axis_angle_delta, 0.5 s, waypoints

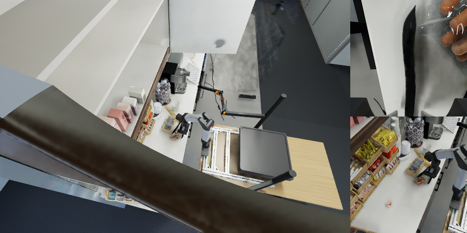R 234 -161 220, -3 1 -100, 100 -9 -3, 36. Camera 156 680 1719, 12 -53 -84, -98 -22 0

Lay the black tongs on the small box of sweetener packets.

position: 0.2 -0.1 -0.1; rotation: -0.44 -0.90 -0.01 0.6; gripper: 3.5
